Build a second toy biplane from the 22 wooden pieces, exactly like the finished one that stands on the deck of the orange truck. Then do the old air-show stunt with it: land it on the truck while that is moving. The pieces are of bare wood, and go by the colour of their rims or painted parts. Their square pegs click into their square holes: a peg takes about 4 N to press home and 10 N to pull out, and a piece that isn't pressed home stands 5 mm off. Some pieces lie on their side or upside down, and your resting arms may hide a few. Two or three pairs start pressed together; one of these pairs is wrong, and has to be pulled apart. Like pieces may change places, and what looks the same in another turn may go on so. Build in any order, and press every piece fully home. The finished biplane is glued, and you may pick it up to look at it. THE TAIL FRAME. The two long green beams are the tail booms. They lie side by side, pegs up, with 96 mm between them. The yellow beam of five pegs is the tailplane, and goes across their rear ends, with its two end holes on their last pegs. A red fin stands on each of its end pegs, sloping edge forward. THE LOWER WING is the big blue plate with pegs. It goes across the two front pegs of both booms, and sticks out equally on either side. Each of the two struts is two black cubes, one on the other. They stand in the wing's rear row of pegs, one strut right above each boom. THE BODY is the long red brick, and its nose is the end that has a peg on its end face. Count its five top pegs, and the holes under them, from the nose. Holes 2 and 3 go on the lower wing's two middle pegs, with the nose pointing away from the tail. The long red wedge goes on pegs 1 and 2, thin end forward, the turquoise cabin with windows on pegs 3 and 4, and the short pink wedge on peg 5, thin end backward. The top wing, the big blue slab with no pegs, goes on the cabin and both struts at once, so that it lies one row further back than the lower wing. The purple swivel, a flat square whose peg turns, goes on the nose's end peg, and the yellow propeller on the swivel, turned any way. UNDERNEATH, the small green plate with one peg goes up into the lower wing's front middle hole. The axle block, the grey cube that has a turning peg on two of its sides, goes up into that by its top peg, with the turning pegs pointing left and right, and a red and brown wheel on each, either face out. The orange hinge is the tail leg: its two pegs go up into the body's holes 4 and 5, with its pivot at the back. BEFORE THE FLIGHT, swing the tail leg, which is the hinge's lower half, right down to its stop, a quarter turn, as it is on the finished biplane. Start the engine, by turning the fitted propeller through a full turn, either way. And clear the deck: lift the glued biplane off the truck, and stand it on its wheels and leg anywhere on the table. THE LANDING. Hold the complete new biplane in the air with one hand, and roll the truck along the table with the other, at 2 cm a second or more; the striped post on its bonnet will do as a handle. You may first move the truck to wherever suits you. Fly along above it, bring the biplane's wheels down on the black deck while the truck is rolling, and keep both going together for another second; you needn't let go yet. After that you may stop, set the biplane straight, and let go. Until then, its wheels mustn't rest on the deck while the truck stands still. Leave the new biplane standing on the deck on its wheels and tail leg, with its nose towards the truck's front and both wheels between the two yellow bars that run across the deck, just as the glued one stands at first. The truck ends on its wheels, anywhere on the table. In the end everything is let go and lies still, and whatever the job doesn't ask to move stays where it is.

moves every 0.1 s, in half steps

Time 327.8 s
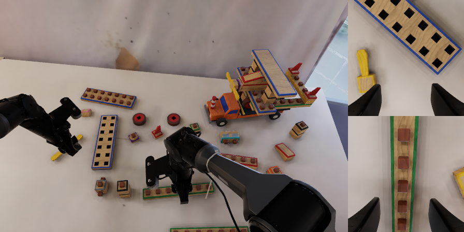C553 R502666316500600499490501599048 L419654345516597520570503428052

R495506495 L448518529499490496500
R497502496 L434524533497486496500
R498502498 L453516527500490498500
L459516524500492498500
